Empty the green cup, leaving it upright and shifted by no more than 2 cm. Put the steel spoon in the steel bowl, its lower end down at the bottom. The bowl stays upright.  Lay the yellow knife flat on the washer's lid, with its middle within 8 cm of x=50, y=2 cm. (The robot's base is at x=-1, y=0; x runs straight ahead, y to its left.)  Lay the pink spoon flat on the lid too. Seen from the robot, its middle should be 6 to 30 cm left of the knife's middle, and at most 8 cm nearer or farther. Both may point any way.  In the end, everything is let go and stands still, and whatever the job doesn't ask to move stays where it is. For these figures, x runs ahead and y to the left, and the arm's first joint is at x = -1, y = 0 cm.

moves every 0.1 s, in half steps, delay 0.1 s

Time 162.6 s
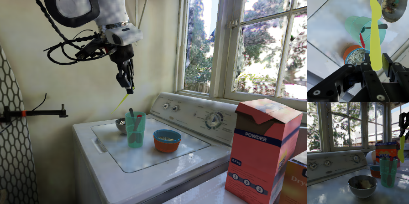C509 R481515387516587547507451587021e363448304

R502558500512514537490
R504566498512516539490
R504572498513518543490
R502558500512514537490
R506564499512514539490
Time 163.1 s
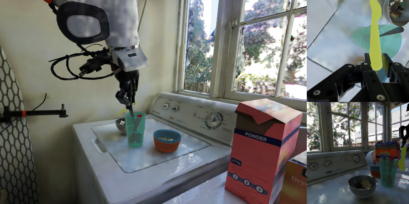C509 R481528385503586550527451583021e370447308

R506570499515516543490
R506554501514514537490
R512560499512516539490
R512566501515518541490
R515548504514514535490
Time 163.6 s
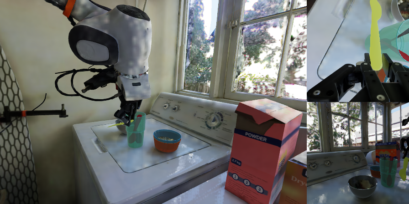C509 R480544383489583555548456576021e381447313

R518556502514516539490
R520562502515516541490
R521550504514514535490
R523556506511510527490
R521552510510508521490
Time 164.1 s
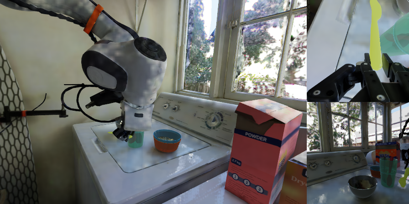C509 R480557380478577560564465568021e391448318

R519548512512504515490
R519538512511502513490
R519530510511502507490
R519522510511500505490
R519516512510500503490
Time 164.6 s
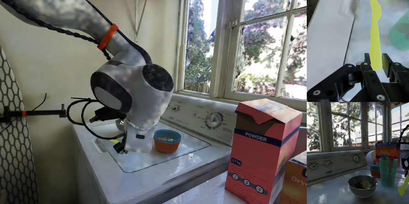C509 R480566380475575561568469566021e398450323

R519512512510500501490
R519510512510500499490
R519510512510500499490
R521512510508500499490
R521512510508500499490
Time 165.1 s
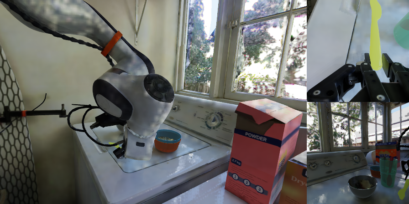C509 R480570381474574562568469566021e401451324

R523506510508500499517
R523500510508500497517
R523496510508502497518
R523494512508502497510
R523494512508502497500
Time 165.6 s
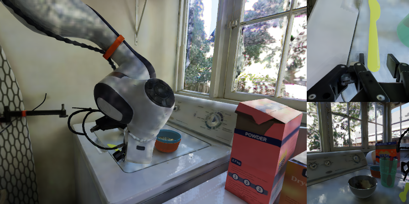C509 R480572381473574562568469566038e403451325

R519496508506500497500
R513498505
R504500502
hold
R496498500
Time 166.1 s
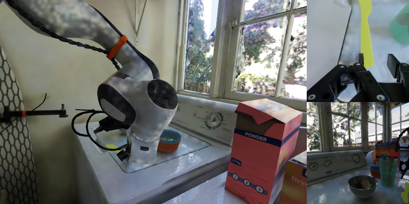C509 R483571382475573564568466565038e404452326

R496496500
R496496500
R498496500
hold
hold
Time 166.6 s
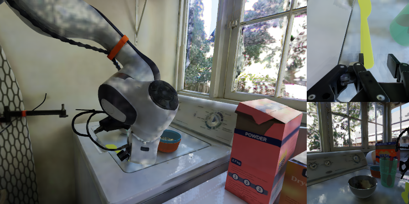C509 R483571382474572564568466565038e404452326

hold
R503466490
R506432479
R506412477497488492500
R501406476493480487500
R496412482488470481500
R491422491486464479500
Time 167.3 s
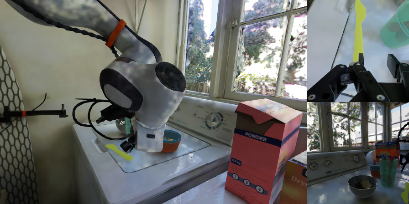C509 R485560380473572564562462569038e401450323

R491430495483462476500
R492436501483458474500
R492438503483456472500
R494438503485454471500
R496442504485454471500
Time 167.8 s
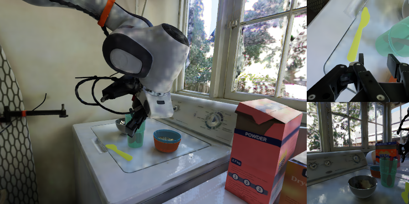C509 R485546379471582550534460585038e395448321

R497444508485454471500
R500450516485454470500
R500456522485454470500
R504462532485454470500
R504468536485454470500
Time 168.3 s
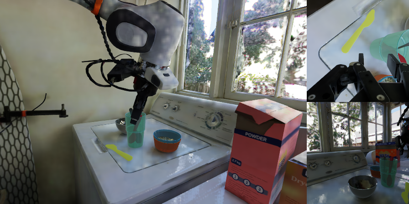C509 R485537382474589538506462592038e392448320

R507474544485454470500
R510480551485454470500
R514484553487458471500
R520490550487462473500
R523496544489468475500
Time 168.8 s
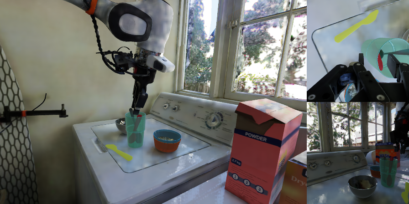C509 R484532390479594525476470592038e391448323

R524500532492478479500
R523502528492480481500
R523500524494482483500
R521498526494482483500
R521498528494484483500
